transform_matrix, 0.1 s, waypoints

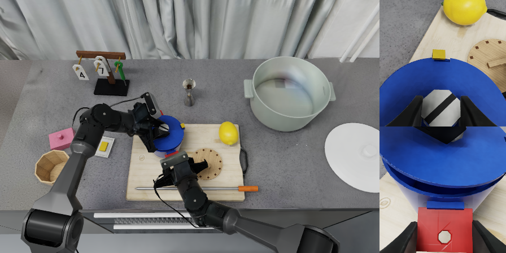R 316 56 91, 78 34 -52, 40 -92 -1, 44. L 393 87 149, 24 -65 -72, -94 -35 0, 28. Camera 3 -2 870, 48 1 -87, 0 -100 -1
right matrix: 0.484 0.396 0.780 0.316 0.200 -0.918 0.342 0.056 0.852 -0.010 -0.524 0.091; gripper: 0.044
left matrix: 0.252 -0.937 0.244 0.393 -0.674 -0.351 -0.650 0.087 0.695 0.000 -0.719 0.149; gripper: 0.028

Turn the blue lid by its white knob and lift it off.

right matrix: 0.480 0.400 0.781 0.316 0.210 -0.916 0.341 0.056 0.852 0.001 -0.524 0.091; gripper: 0.036
left matrix: 0.258 -0.931 0.259 0.394 -0.672 -0.365 -0.644 0.092 0.694 -0.008 -0.720 0.142; gripper: 0.022
